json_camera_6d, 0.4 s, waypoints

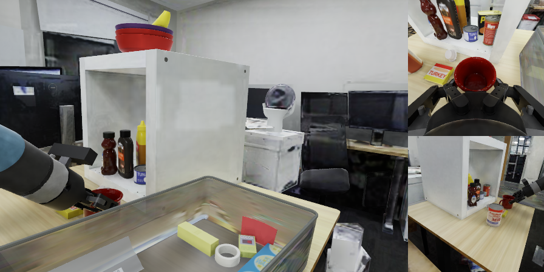R -239 166 576, 23 53 82, 94 10 -32, 85. Camera 330, 4 -98 -18
{"arm": {"position": [-0.239, 0.166, 0.576], "rotation": [0.252, -0.842, 0.478, 0.941, 0.098, -0.324], "gripper": 0.085}}

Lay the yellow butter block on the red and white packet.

{"arm": {"position": [-0.246, 0.165, 0.556], "rotation": [0.254, -0.841, 0.478, 0.941, 0.100, -0.324], "gripper": 0.085}}
